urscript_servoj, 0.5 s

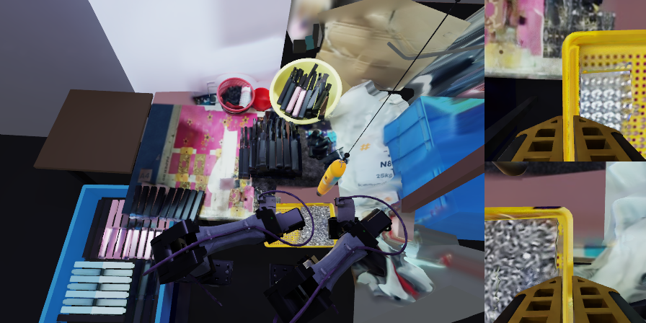R joints -51 56 33 -48 -25 -51, 179 -278 102, 52 3 -85, 8 -100 1, 4. L joints -65 81 50 -50 -20 -67, 159 -37 93, 37 1 -93, 6 -100 1, 4. Camera -86 27 1003, 47 3 -88, 6 -100 0
servoj([-0.8896, 0.9833, 0.5841, -0.8309, -0.4389, -0.8948]) # right
rq_move(244) # right
servoj([-1.1298, 1.4077, 0.8725, -0.8759, -0.3463, -1.1660]) # left
rq_move(244) # left

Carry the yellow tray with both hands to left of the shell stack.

servoj([-0.4652, 0.6749, 0.4576, -0.9148, -0.2621, -0.4763]) # right
rq_move(255) # right
servoj([-0.9936, 1.1233, 0.6716, -0.9521, -0.3004, -1.0349]) # left
rq_move(255) # left
